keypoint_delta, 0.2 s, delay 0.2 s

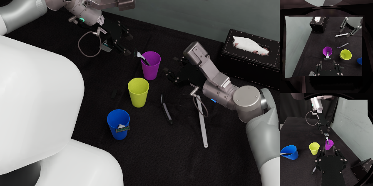R 90 774 674, -63 29 72, 69 -21 69, 33. L -40 794 780, 65 76 1, -9 9 -99, 52. Camera 938, 0 80 60, 100 0 0

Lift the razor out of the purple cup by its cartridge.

R501501507485478491485467499 L500500500500501495501500504
